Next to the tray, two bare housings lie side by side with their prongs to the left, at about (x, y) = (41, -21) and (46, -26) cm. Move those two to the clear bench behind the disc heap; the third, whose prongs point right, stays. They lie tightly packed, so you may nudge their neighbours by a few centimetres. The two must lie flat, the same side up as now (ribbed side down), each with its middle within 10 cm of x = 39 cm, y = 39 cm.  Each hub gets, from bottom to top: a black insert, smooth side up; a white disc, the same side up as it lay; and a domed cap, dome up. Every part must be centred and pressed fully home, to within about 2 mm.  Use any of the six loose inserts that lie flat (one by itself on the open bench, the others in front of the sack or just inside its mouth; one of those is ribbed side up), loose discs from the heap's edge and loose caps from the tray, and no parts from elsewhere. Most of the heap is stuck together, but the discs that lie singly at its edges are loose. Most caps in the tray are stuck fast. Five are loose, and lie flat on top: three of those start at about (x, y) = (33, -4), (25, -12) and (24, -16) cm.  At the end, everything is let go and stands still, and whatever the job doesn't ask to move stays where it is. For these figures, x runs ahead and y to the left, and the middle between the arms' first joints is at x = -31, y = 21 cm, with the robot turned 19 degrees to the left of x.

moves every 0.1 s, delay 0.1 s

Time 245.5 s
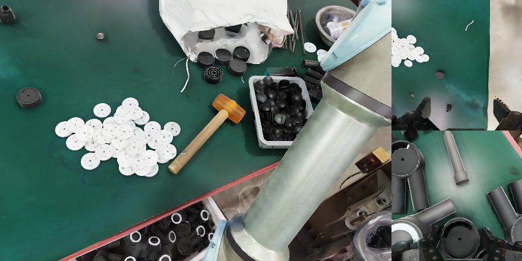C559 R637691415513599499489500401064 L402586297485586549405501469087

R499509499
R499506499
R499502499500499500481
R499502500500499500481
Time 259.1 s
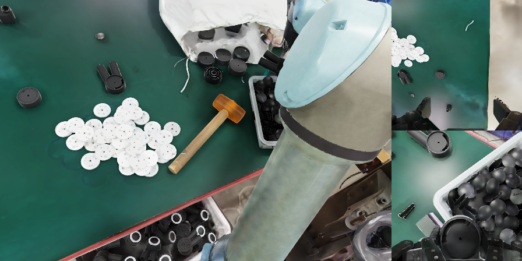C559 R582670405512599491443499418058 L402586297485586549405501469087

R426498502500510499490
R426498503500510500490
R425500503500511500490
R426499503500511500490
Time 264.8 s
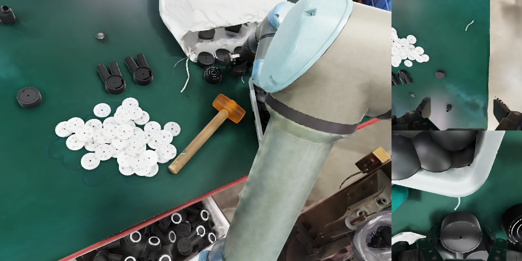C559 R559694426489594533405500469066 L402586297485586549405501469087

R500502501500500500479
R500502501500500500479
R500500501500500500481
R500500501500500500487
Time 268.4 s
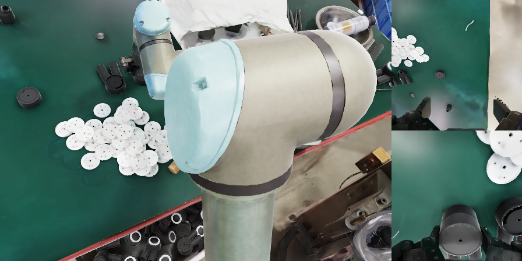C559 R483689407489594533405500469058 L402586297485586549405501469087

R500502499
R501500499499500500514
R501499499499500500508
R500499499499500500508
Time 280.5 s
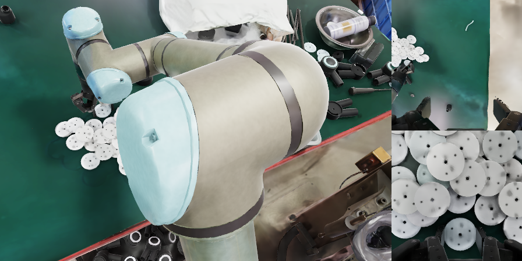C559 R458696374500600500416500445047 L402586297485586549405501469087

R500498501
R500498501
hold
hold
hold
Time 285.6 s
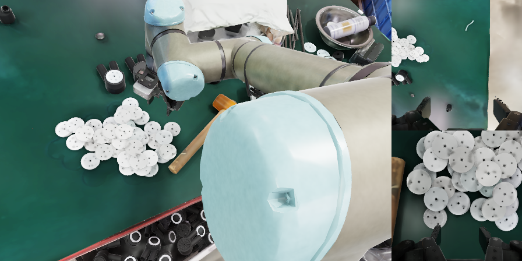C559 R503680367500600500420500561056 L402586297485586549405501469087

R520505484501524500500
R514517490500513500500
R512528492500506500500
R506522496
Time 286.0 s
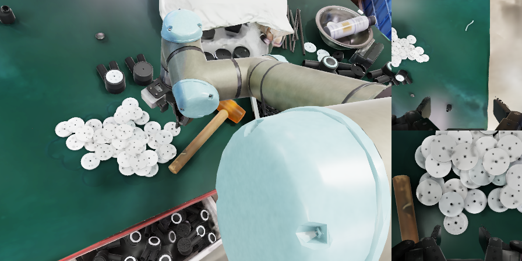C559 R508687363500600500431500573056 L402586297485586549405501469087

R502509498
hold
hold
R499509501
R499519501
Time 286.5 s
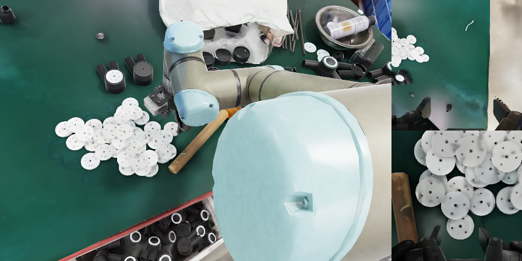C559 R508688363500600500431500573056 L402586297485586549405501469087

R500523500
R500519499
R500512500
R500508500
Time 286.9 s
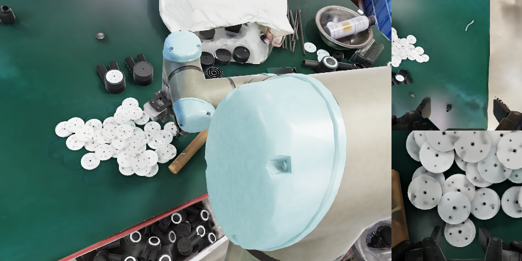C559 R508695363500600500431500573056 L402586297485586549405501469087

R500503500
hold
hold
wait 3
R500500499500500500482
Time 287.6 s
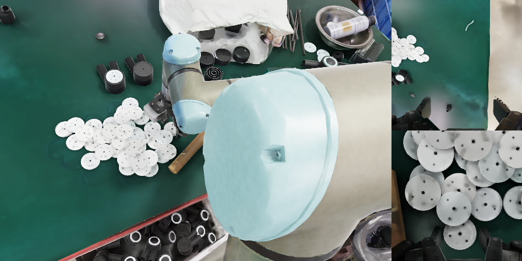C559 R508696363500600500431500573056 L402586297485586549405501469087

R500500500500500500482
R500500500500500500483
R500501500500500500492
R500501500500500500492
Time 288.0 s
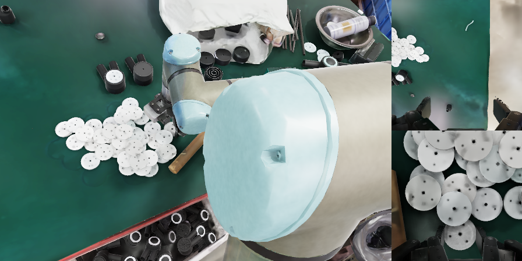C559 R508696364500600500431500573047 L402586297485586549405501469087

R500500500500500500492
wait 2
R502500501
R504500504
R507500506
R500500500
R500500500
R492500492
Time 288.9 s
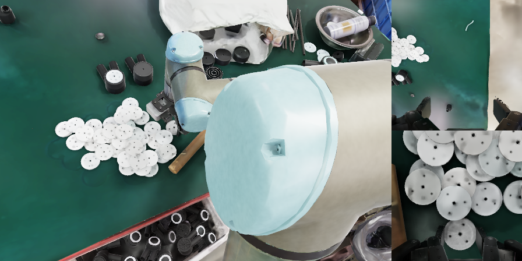C559 R509696364500600500432500573047 L402586297485586549405501469087

R489500488
R490500491
R497500496
hold
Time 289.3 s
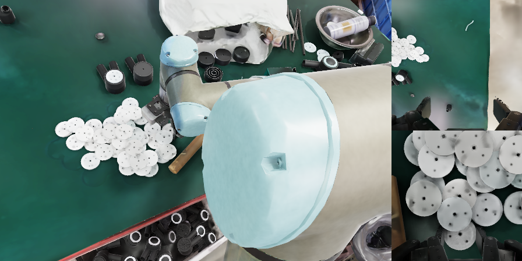C559 R507696362500600500431500573047 L402586297485586549405501469087

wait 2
R500499500
R500498500
R502498502
R504498504
R508499508
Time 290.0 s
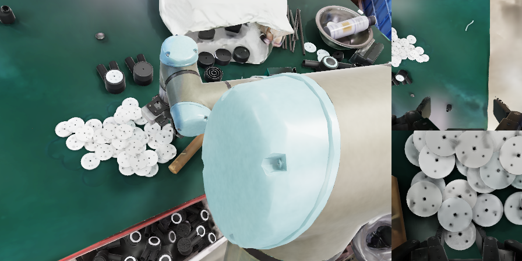C559 R508696363500600500431500573047 L402586297485586549405501469087

R510499510
R511498512
R511496512
R507481508
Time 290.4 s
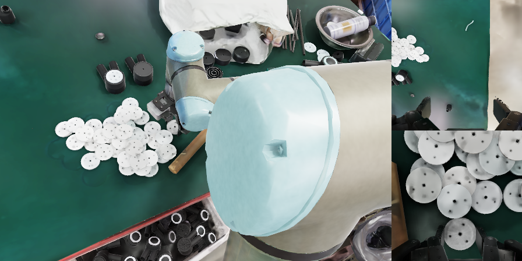C559 R511695366500600500431500573047 L402586297485586549405501469087

R502467505
R493455511
R487455519
R476466536
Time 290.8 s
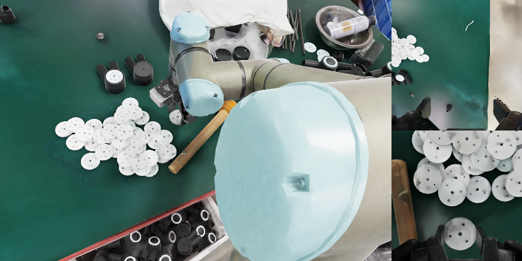C559 R509680371500600500431500573047 L402586297485586549405501469087

R468478547
R462492557
R461497557
R461501558
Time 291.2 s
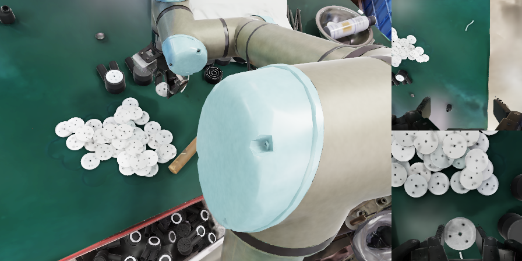C559 R497676389500600500431500573047 L402586297485586549405501469087

R461501557
R469507545
R478514532
R490512514
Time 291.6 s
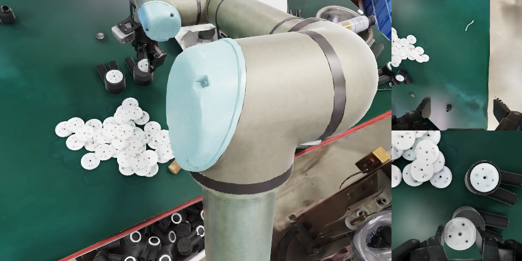C559 R484680406500600500431500573047 L402586297485586549405501469087

R496505506
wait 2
R499503499
R499507498
R500511498
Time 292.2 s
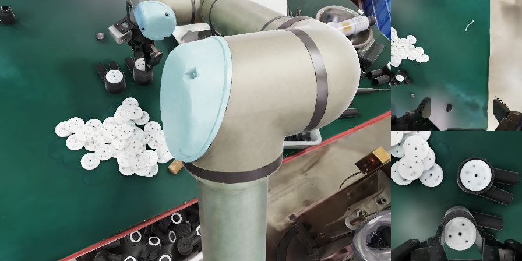C559 R484681407500600500431500573047 L402586297485586549405501469087

R500513499
R500511500
R500510500
R500506499
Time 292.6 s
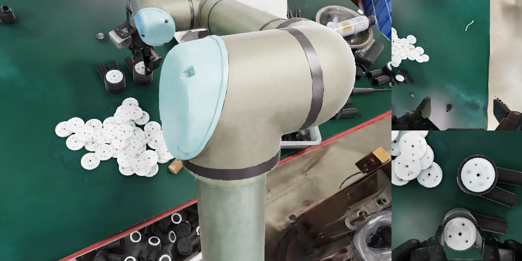C559 R484685407500600500431500573047 L402586297485586549405501469087

R500504500
R501503499
R501503499
R500502499499500500520
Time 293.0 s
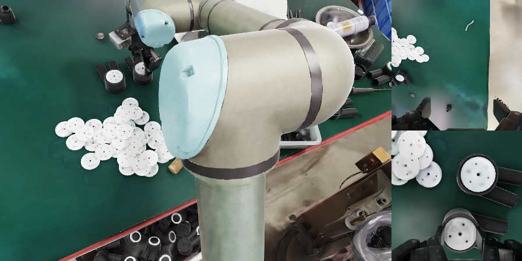C559 R483685407500600501431500573047 L402586297485586549405501469087

R500500499499500500520
R500500499499500500520
R501500500500500500509
hold
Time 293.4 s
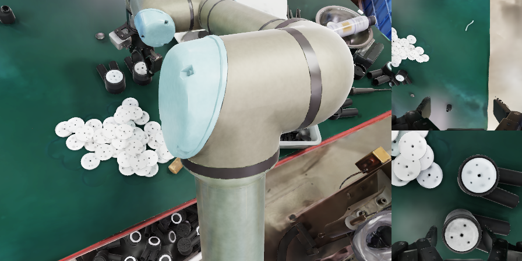C559 R484685407500600500431500573067 L402586297485586549405501469087

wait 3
R505483499
R509466497
R519463493501495500500
R525473491501490500500
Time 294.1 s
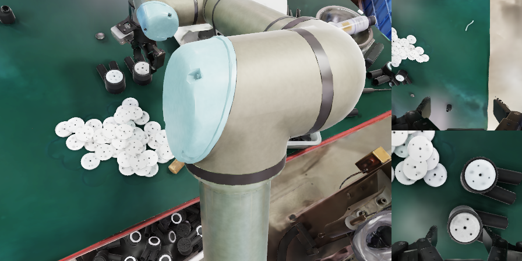C559 R487676406500600500431500572067 L402586297485586549405501469087

R540488485501481500500
R548494482501476499500
R561499477502471499475
R567499476502470499475
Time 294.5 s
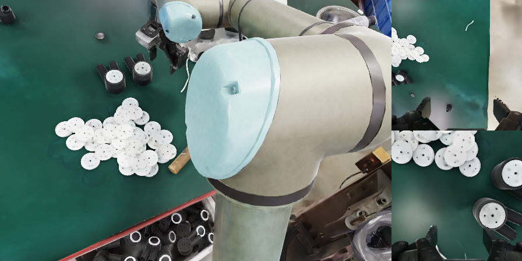C559 R503673400501600502413500550065 L402586297485586549405501469087

R572499474502469499477
R572499474501469499492
R572499473502469499500
R572499473502469499500
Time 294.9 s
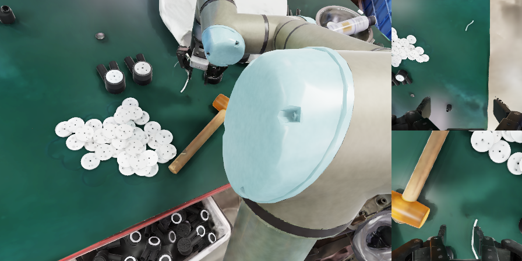C559 R530673390500600504401500512041 L402586297485586549405501469087

R571499473502469499500
R571500474501470499500
R572500474501470499500
R571500473502469499500
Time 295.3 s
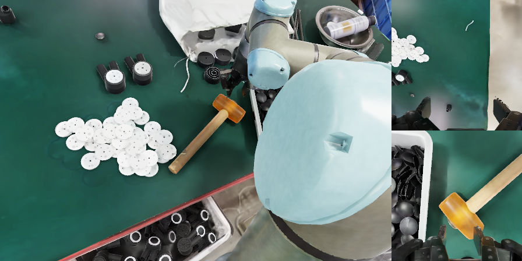C559 R560673380499600506405501468041 L402586297485586549405501469087

R571499473502469499500
R571500473502469499500
R563500477501473499500
R555500479501476500500
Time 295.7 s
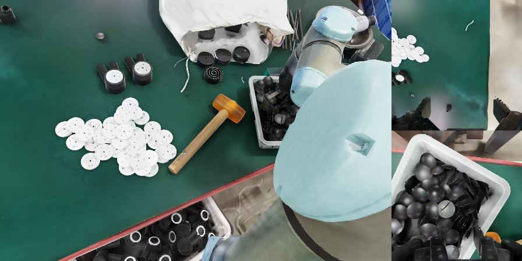C559 R585673371498600508424503436041 L402586297485586549405501469087

R536507487500484500500
R524514491500490500500
R509513498500496500500
R504506498
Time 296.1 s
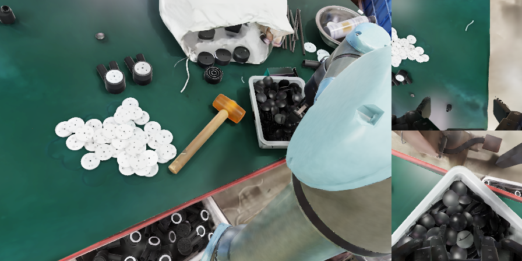C559 R593676368497600508432504427041 L402586297485586549405501469087

hold
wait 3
R500509501
R500519502
R499523502
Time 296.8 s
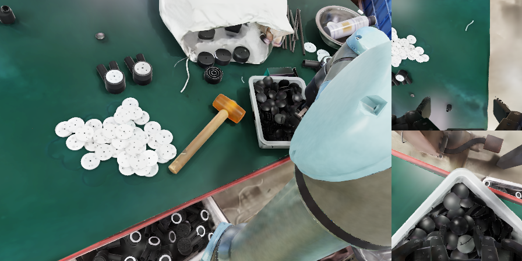C559 R593680369497600508432504427041 L402586297485586549405501469087

R499519501
R499512501
R499508501
R499503500
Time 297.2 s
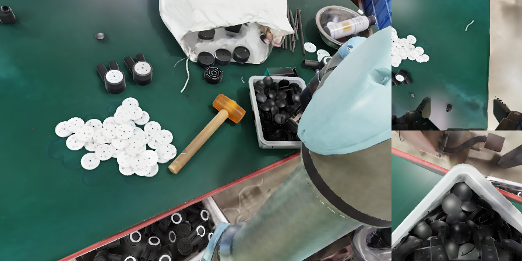C559 R593685369497600508432503427041 L402586297485586549405501469087

hold
hold
hold
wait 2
R500501500500500500485
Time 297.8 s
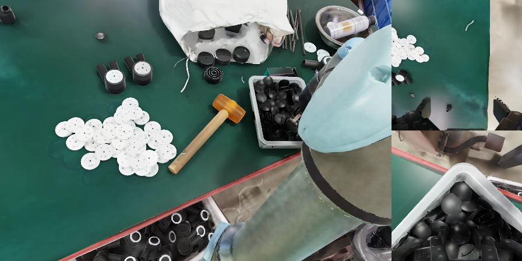C559 R593685369497600508432503427041 L402586297485586549405501469087

R500501500500500500485
R500501500500500500486
R500499499499500500495
R500499500500500500495
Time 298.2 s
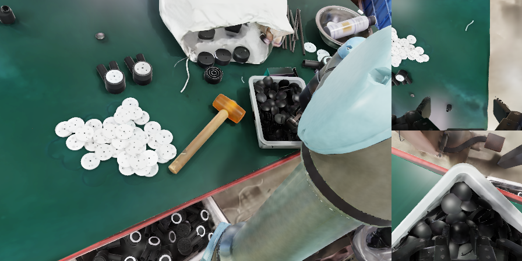C559 R593684369497600508432504427032 L402586297485586549405501469087

R500500500500500500495
R500500500
hold
hold
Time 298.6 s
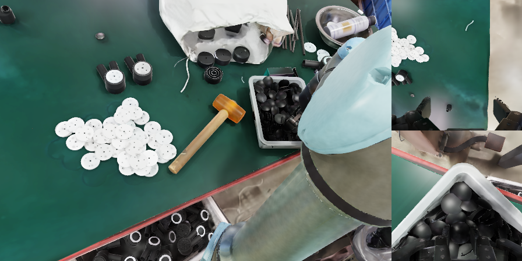C559 R593684369497600508432504427032 L402586297485586549405501469087

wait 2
R496482501
R491465502
R471461509
R453472513499500499490
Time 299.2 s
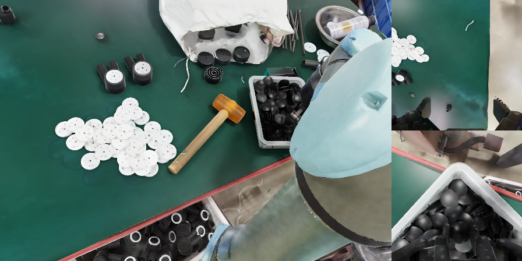C559 R589675369497600508432504427032 L402586297485586549405501469087

R434487517
R428494518498500499490
R424500519
R424500519498500499490
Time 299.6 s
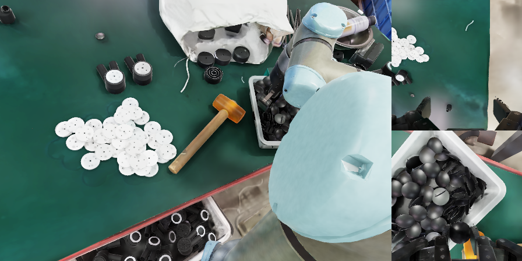C559 R560672376498600506432503427032 L402586297485586549405501469087

R424500519
R423500519498500499490
R424500519498500499490
R424500519
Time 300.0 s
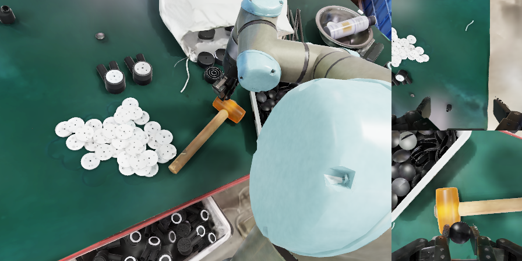C559 R535672381499600504432502427032 L402586297485586549405501469087

R424501519498500499490
R423501518
R423501518497500499490
R424500518
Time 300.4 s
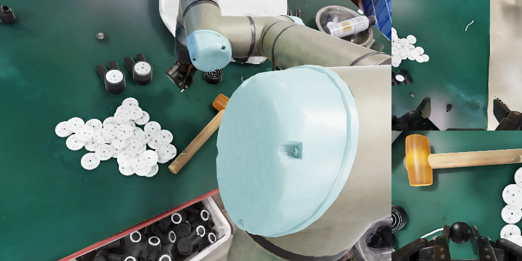C559 R503672388500600501432501426032 L402586297485586549405501469087

R424501519498500499490
R424501519
R426502518498500499490
R428503518497500499490
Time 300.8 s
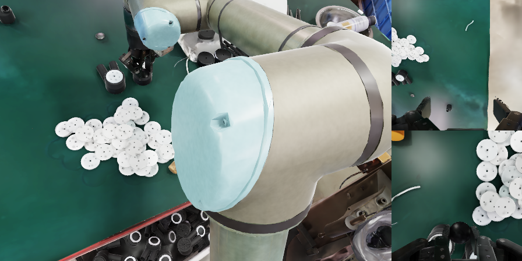C559 R478671394501600499432500426032 L402586297485586549405501469087

R449517512
R468530508
R489525502
R495511502
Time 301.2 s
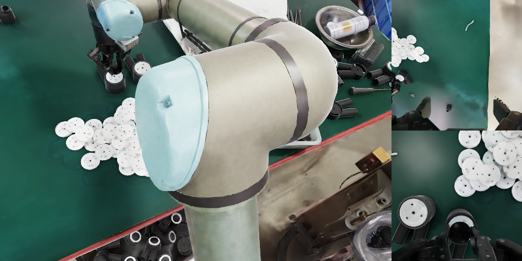C559 R464679397502600497432499426032 L402586297485586549405501469087

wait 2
R499503501
R499507501
R499511500
R500513499
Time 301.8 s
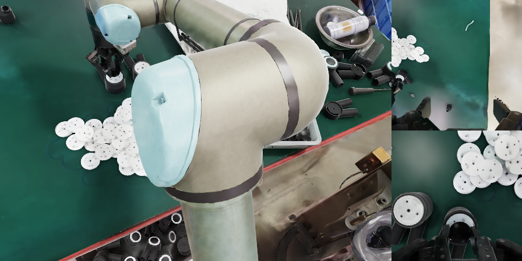C559 R464681397502600497432499426032 L402586297485586549405501469087

R500512499
R500510499
R500506499
R500503499
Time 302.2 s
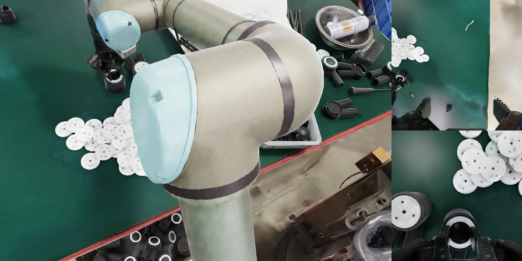C559 R464684397502600498432499426032 L402586297485586549405501469087

R500503499
R500503499
R500501499500500500514
R500500499500500500510
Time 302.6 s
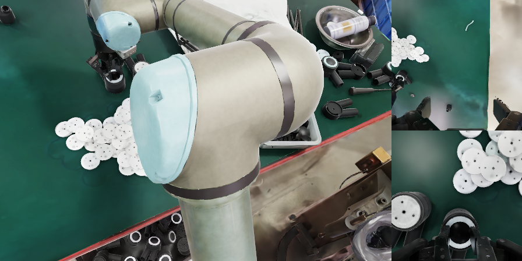C559 R463684397502600498432499426036 L402586297485586549405501469087

R500500499500500500510
hold
hold
hold
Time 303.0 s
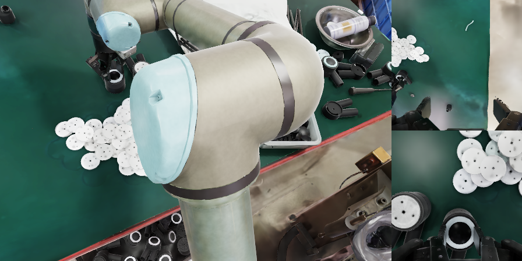C559 R464684397502600498432499426041 L402586297485586549405501469087

hold
R504483499
R508466499
R523460498501496500500
R535467498502492500500
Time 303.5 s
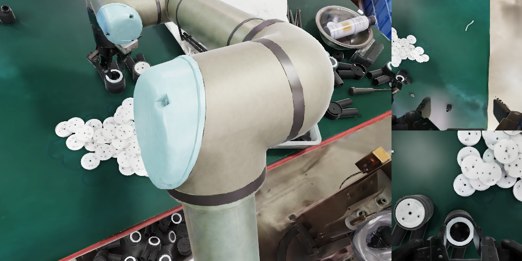C559 R466675396502600498433499426041 L402586297485586549405501469087

R555483495502487500500
R565492495503484501500
R574499493503482501500
R574498493503482501500
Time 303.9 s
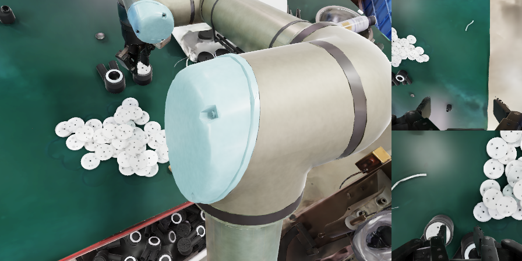C559 R492671394501600501451502413041 L402586297485586549405501469087

R575499492502482501500
R575499493503482501500
R575499493503482501500
R575499493503482501500
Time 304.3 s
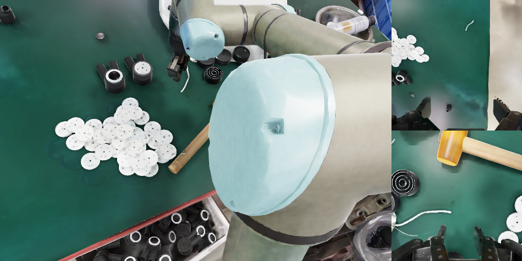C559 R520670392499600505472504404041 L402586297485586549405501469087

R575500492503482501500
R575500492503483500500
R575500492503483500500
R576499492503483500500
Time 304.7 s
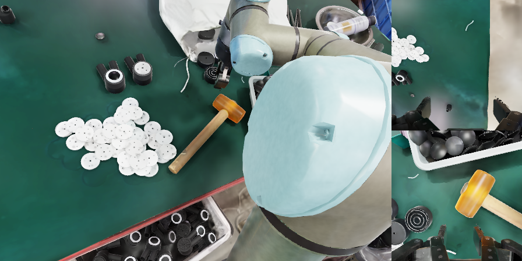C559 R548671389497600508494508400041 L402586297485586549405501469087

R572499493503483501500
R569499493502484501500
R550507496502488501500
R534514497501492500500
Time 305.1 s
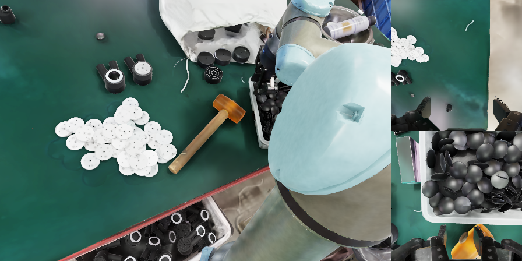C559 R569671387495599509511510401041 L402586297485586549405501469087

R514512500501496500500
R507506500
hold
hold
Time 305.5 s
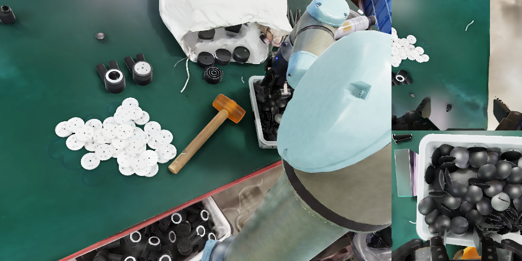C559 R572674387495599510514511402041 L402586297485586549405501469087

hold
R499511502
R498520503
R498523503
R499518502
